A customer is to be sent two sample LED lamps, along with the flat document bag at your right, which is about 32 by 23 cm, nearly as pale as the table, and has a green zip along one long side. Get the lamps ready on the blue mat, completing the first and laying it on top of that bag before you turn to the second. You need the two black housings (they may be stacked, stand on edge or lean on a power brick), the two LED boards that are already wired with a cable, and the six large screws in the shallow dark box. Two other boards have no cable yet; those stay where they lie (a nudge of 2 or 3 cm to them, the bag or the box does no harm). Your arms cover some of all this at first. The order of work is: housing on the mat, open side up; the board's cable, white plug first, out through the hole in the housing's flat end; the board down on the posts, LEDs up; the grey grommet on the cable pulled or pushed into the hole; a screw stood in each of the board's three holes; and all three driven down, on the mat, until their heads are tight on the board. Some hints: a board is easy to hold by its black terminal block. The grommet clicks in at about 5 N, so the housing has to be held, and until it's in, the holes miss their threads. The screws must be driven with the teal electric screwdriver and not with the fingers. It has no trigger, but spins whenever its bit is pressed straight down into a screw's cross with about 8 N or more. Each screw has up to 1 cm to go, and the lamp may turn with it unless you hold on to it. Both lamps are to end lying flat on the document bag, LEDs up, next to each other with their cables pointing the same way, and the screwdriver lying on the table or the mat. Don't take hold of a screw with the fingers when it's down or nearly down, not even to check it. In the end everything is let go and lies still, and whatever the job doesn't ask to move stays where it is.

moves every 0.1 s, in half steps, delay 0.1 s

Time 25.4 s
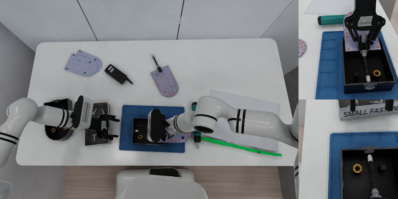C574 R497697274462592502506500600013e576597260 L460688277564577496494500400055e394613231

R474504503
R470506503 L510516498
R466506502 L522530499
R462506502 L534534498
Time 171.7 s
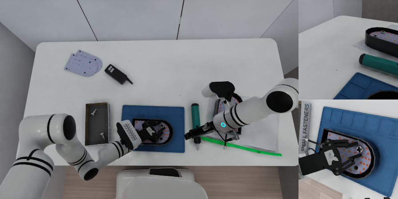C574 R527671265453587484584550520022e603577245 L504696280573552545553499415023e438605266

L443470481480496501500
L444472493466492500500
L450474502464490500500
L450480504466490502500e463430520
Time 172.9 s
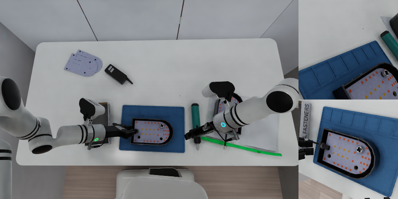C574 R527671265453587484584550520022e603577245 L475687276563576513571449452023e426572274

L454494508471486511500e506466500
L454496506471486513500
L454496508471486513500
L454496506471486513500
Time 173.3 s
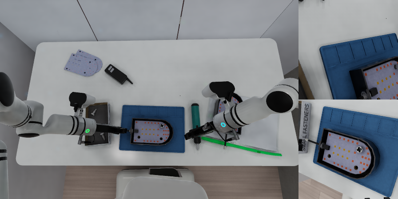C574 R527671265453587484584550520022e603577245 L465686276557582501580445475023e428566275

L458498504473486513500
L458498502471486513500
L458500502471486515500
L456500502473486517500
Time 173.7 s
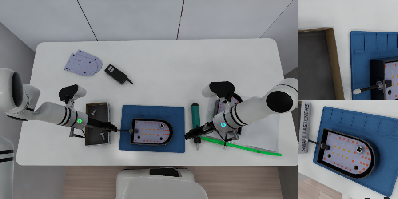C574 R527671265453587484584550520022e603577245 L455686276549586489587450499023e433566275

L458502500473486517500
L458504502473486517500
L460506500477486517500
L464508498481488515500
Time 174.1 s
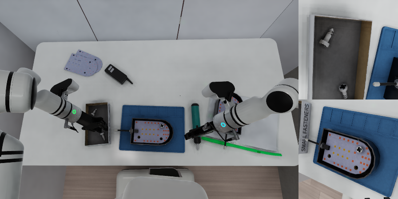C574 R527671265453587484584550520022e603577245 L446686276541588477591463519023e437569276

L472508497483490513500
L486506497492496508500
L490506498494498506500
L486506497492496506500
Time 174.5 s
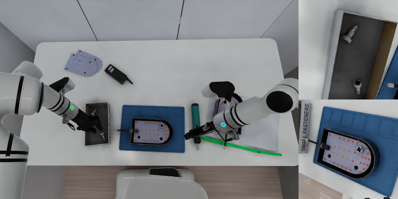C574 R527671265453587484584550520022e603577245 L441687276535589471592473529023e438573276

L484506499492496506500
L484506497492496508500
L486506497492496508500
L486506497492496508500
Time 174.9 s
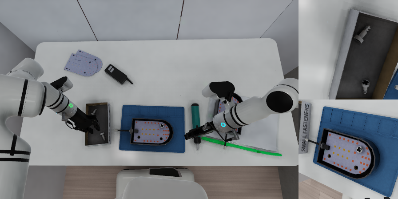C574 R527671265453587484584550520022e603577245 L438688276532589467592479534023e437576276

L490506498496498504500
L496504498
hold
hold
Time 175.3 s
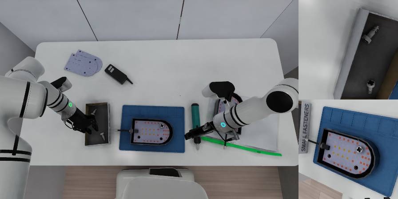C574 R527671265453587484584550520022e603577245 L436689275531589465592482536023e436578275

hold
L506526504
L510546510500502502500
L510538504
L508530498
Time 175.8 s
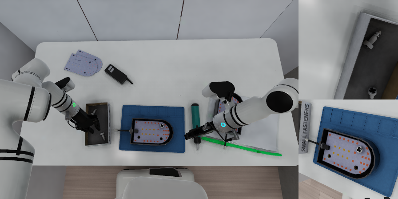C574 R527671265453587484584550520022e603577245 L437694277530589465592483535023e436583275

L508532494
L510530492
L510524492
L508520492
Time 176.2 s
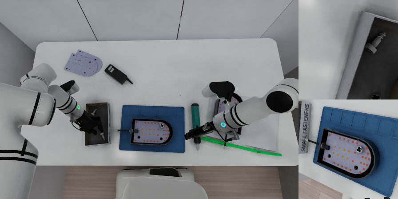C574 R527671265453587484584550520022e603577245 L439699276530589465592483535023e436588274

L506516492
L506514494
L506512496
L506512496
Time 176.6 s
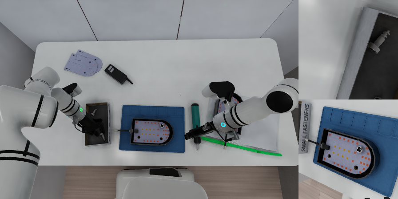C574 R527671265453587484584550520022e603577245 L440702275530589465592483535023e436590273

L506514494
L506510496
L504504498
hold
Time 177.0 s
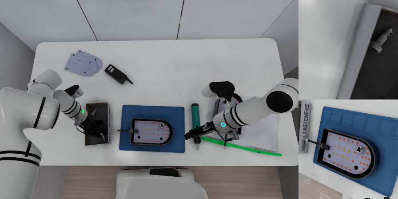C574 R527671265453587484584550520022e603577245 L440704274530589465592483535023e436591273

hold
hold
L502500500500502500486
L500500500500502500486
L500500500500500500492
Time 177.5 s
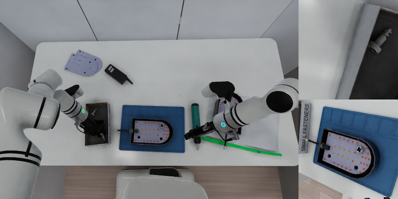C574 R527671265453587484584550520022e603577245 L441705274530589465592483535017e436591273

L498500500500500500494
L498500500500500500494
L498500500500500500494
L500500500500500500504
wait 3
L491470512
L483442521500502498500
L503438522512510491500
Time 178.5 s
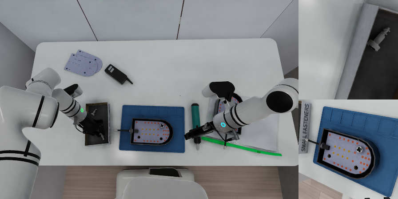C574 R527671265453587484584550520022e603577245 L440701275530589464592483535015e436588273

L528448511521516483500
L548460498523514481500
L548472496525516481500
L551480490525516483500
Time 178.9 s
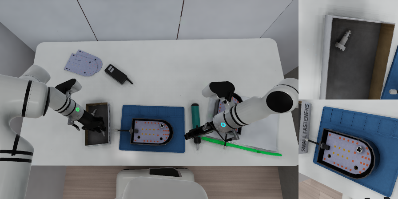C574 R527671265453587484584550520022e603577245 L445692276537589474593467518015e438576276

L550482494527516483500
L550484492527516483500
L548486492527516485500
L549488490527516485500
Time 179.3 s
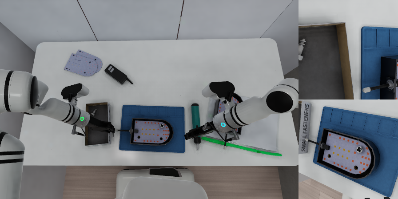C574 R527671265453587484584550520022e603577245 L456689275545588486589454496015e437568276

L549488490527514485500
L547490488527514487500
L547492488527514489500
L547492488529514489500
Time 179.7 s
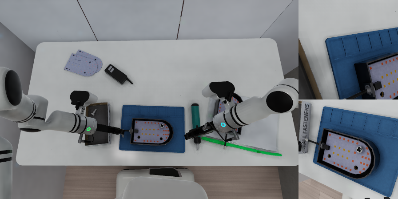C574 R527671265453587484584550520022e603577245 L466687274553585499581449473015e432565275

L545494486528514491500
L545494484526512491500
L549494484528512491500
L551496482528512491500
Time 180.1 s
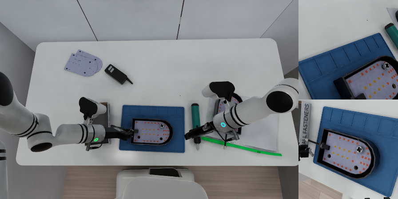C574 R527671265453587484584550520022e603577245 L475685273559580512573454451015e427567275

L551496480526514493500
L551498482528514495500
L553498482530514495500e504558496
L553500478530512495500e504566492
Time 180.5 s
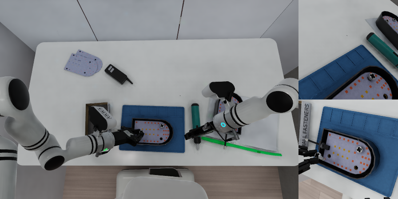C574 R527671265453587484584550520022e603577245 L485684271564573524565466432015e429576275

L549502482530510495500
L551504480530512497500
L551506482532510498500
L533504488518506499500
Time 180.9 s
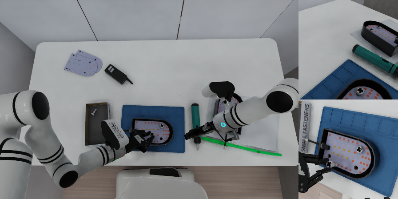C574 R527671265453587484584550520022e603577245 L495684269567565535558484420015e432589273

L527512487512504499500
L526514495520506501500
L529514489518506501500
L520510493512502501500
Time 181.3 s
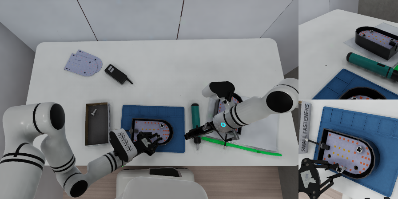C574 R527671265453587484584550520022e603577245 L501686268569560541554496416015e436598270

L512512495e497524488
L506516496e490516490
L502516498
L502514498502502500500
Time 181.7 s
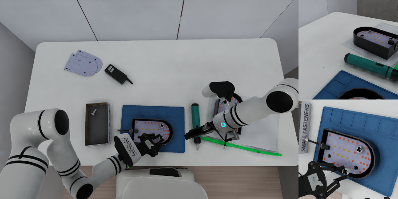C574 R527671265453587484584550520022e603577245 L503689267569558543554499416015e436603267

L504514496
L502516498
L502510498
L500504496
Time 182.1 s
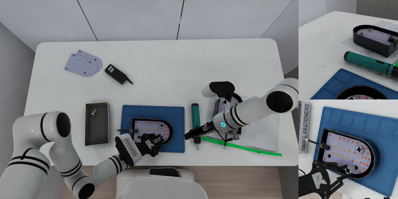C574 R527671265453587484584550520022e603577245 L503691267569558543553500415015e436605266

L500500496
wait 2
L500506498
L500510496
L500514496
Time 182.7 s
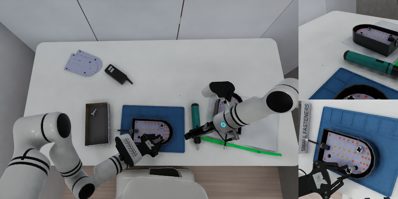C574 R527671265453587484584550520022e603577245 L503692267569558543553500415015e436605266

L500516498
L500512498
L500508498e486510493
L500508498e484510491
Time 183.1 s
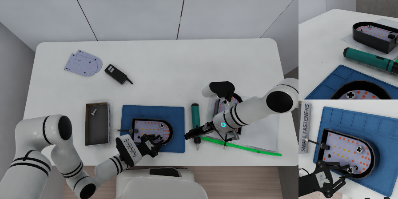C574 R527671265453587484584550520022e603577245 L503694267569558543552500415015e436607265

L498512504
L500516504
L502512500
L500506498
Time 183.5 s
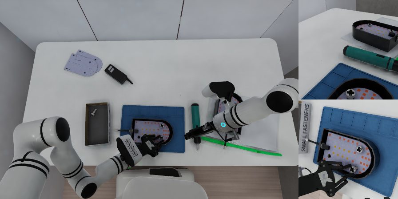C574 R527671265453587484584550520022e603577245 L503697267569558543553500415015e434608264

Le492506496
hold
hold
hold
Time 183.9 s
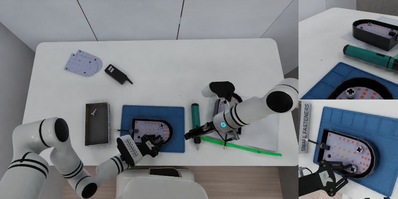C574 R527671265453587484584550520022e603577245 L503697267569558543553500415015e434609263

hold
L500502498500500500514
L500502498500500500505
hold
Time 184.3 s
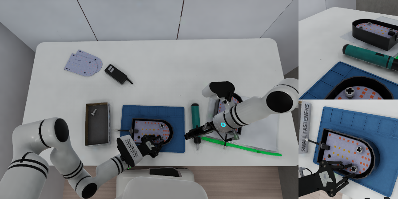C574 R527671265453587484584550520022e603577245 L503697267569558543553500415021e433609263

hold
hold
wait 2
L478482491502502502500
L457466482506504506500
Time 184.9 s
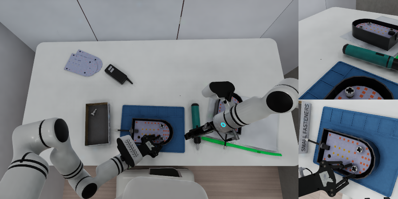C574 R527671265453587484584550520022e603577245 L503697266569558543552500415020e433608264

L450470496511510519500
L457478512515516525500
L465482522517520527500
L467486522519520529500
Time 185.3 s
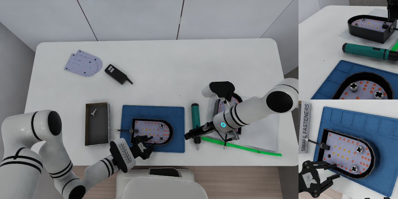C574 R527671265453587484584550520022e603577245 L494691266565563542543514411020e432602267

L471488521519522529500e513452523
L471490519517522529500e513450521
L469490523515522527500
L471490521515524527500
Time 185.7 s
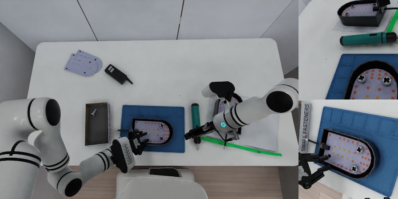C574 R527671265453587484584550520022e603577245 L488690269558571540523533409020e436592272

L467494524515524529500
L471494521513524527500
L471492523513526527500
L469494523513526529500
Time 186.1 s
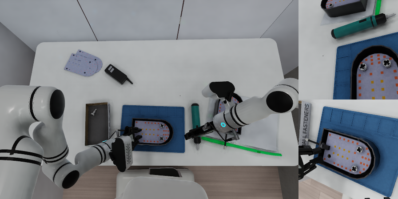C574 R527671265453587484584550520022e603577245 L482689273550578538499544410020e442582275

L469494525513528529500
L471494521513528527500e528454499
L471494523511528527500e526458497
L469494523509526524500
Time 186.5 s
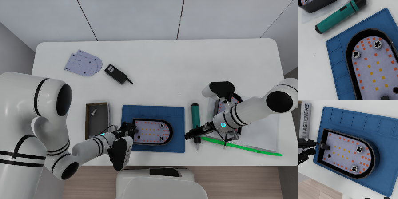C574 R527671265453587484584550520022e603577245 L476688276542584535472549417020e450573275

L469494527511528525500
L471496525509530526500
L473496523507532526500
L473494523507532524500
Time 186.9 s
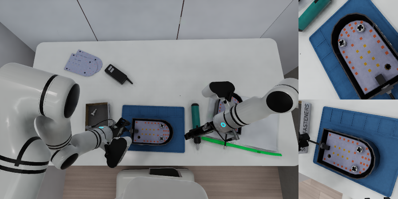C574 R527671265453587484584550520022e603577245 L469688280533589532447545428020e457566273

L471496525507530524500
L471498525507532524500
L473496523505532524500
L471496523503532524500e512478491
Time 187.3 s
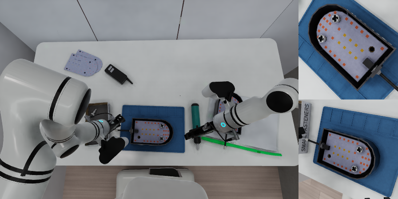C574 R527671265453587484584550520022e603577245 L463687284524593529425536445020e463561270

L473496525503534522500e506480492
L471496529503530522500
L471496527503532522500
L471498525501534522500
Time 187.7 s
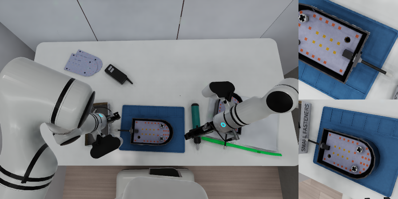C574 R527671265453587484584550520022e603577245 L457687287514596525409523465020e465558268

L469500525499532522500
L471498527499532522500
L473496527499532520500
L475498527497532520500e463484512
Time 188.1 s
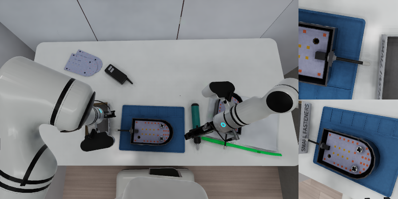C574 R527671265453587484584550520022e603577245 L451688291504598520401507489020e464556268

L471500527497530520500e433482521
L469500529497530518500
L467502524495528518500
L465500528495526518500
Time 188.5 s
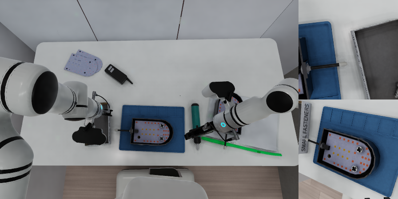C574 R527671265453587484584550520022e603577245 L445688294495598517402492517020e451554272

L467504522493522516500e433522511
L473506517493518512500e458522506
L477506513494514510500
L486502507496506506500
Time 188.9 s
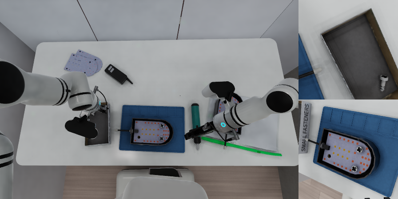C574 R527671265453587484584550520022e603577245 L440689298487598514408483536020e438557274

L490502508498506504500
L488504507496510506500
L488504507496510508500
L488506507496510508500
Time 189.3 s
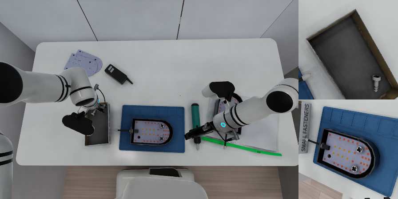C574 R527671265453587484584550520022e603577245 L437690300483598512412480543020e436560275

L488506507496512506500
L492504504498506504500
hold
hold
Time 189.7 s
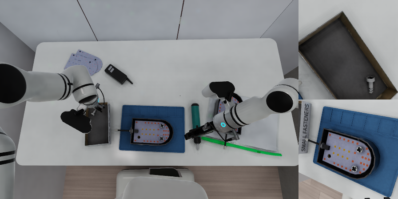C574 R527671265453587484584550520022e603577245 L435691301481598511416478549020e436562275

hold
hold
L488520493498494496495
L478540489496492492495
L475544485496492492500
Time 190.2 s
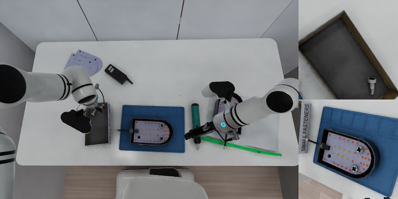C574 R527671265453587484584550520022e603577245 L434693300482598510415480548018e435564275

L484538491498494496500
L490532498
L494526500
L496522500
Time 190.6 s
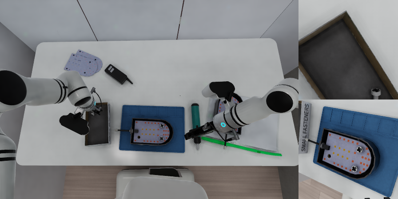C574 R527671265453587484584550520022e603577245 L431700299484598508413482545016e431570275

L498518500
L500512498
L500512498
L498514500
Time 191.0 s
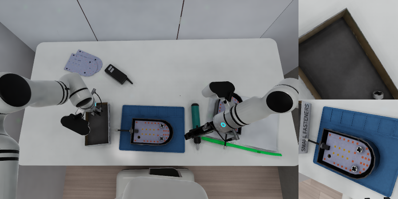C574 R527671265453587484584550520022e603577245 L431703299484598508413482545016e431573275

L496516500
L498512500
L500508500
hold
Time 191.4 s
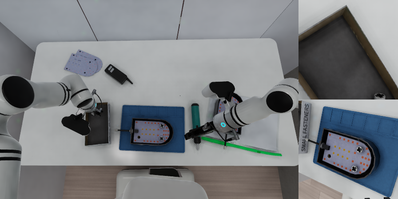C574 R527671265453587484584550520022e603577245 L430706299484598508413482545016e431575275

hold
hold
hold
L500500498500500500491
L500500498500500500491
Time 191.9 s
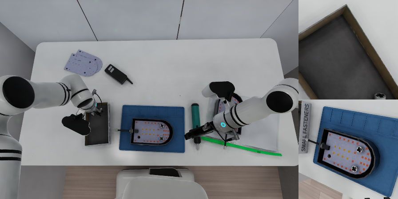C574 R527671265453587484584550520022e603577245 L430706299484598508413482545014e431576275

L500500500500500500495
hold
hold
hold
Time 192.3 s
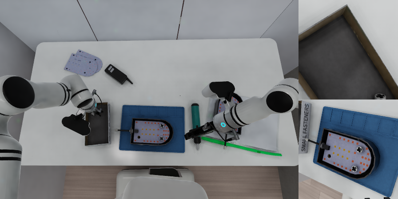C574 R527671265453587484584550520022e603577245 L430706299484598508413482545008e431575275

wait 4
L504494492500492496500
L511490484498484494500
L513490481498476494500
L515494481498474494500
L509498486498484496500
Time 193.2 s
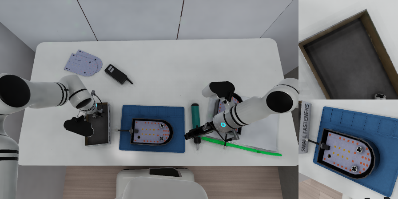C574 R527671265453587484584550520022e603577245 L433705296487599505407486533008e430574275

L506498490498486496500
L507498486498484496500
L507500484498484498500
L505500488500488498500
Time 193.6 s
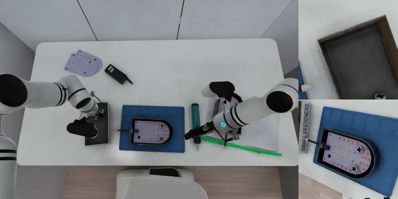C574 R527671265453587484584550520022e603577245 L435705293490599503403489522008e429573275

L504504492500490498500
L504506490498488498500
L504508490498488498500
L502506494500494498500
